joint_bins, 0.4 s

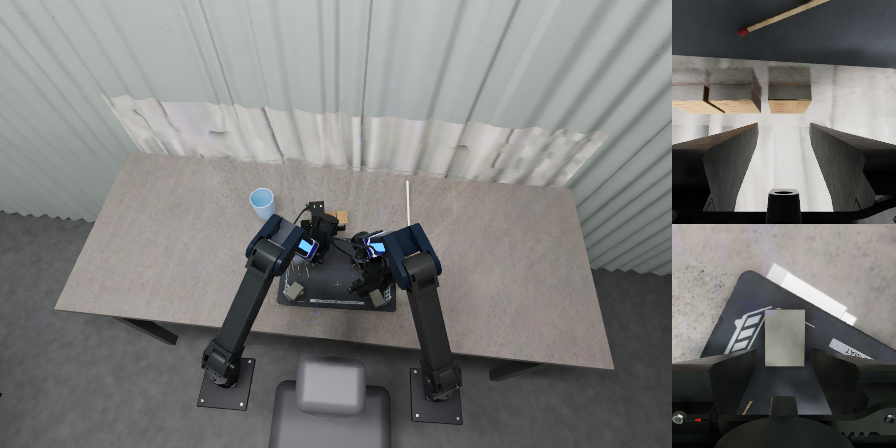R joints 27 136 74 -42 2 -2, 280 -117 19, -23 -12 -97, -48 88 0, 50. L joints -26 146 77 29 -28 -22, 517 82 42, 79 11 -61, -14 99 1, 43. Camera -100 -21 1161, 48 3 -88, 6 -100 0

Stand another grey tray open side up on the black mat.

128 128 128 128 128 128 155 128 128 128 128 128 128 130
